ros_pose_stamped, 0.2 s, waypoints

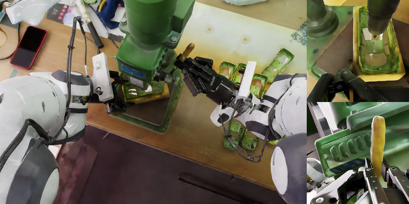R 472 -78 280, 49 81 33, 86 -39 -34, 18. L 451 73 72, 16 -73 -67, -98 -21 0, 74. Camera 104 0 1097, 29 0 -96, -1 -100 0
right_pose: {position: {x: 0.4718, y: -0.0777, z: 0.2799}, orientation: {x: -0.550, y: -0.187, z: -0.625, w: 0.521}}
right_gripper: {position: 0.0184}
left_pose: {position: {x: 0.4508, y: 0.0730, z: 0.0723}, orientation: {x: 0.709, y: -0.575, z: 0.319, w: 0.255}}
left_gripper: {position: 0.0743}

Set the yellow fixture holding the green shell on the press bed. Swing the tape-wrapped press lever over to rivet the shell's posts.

right_pose: {position: {x: 0.4444, y: -0.0645, z: 0.2812}, orientation: {x: -0.479, y: -0.318, z: -0.684, w: 0.449}}
right_gripper: {position: 0.0001}
left_pose: {position: {x: 0.4506, y: 0.0731, z: 0.0721}, orientation: {x: 0.710, y: -0.575, z: 0.319, w: 0.254}}
left_gripper: {position: 0.0340}
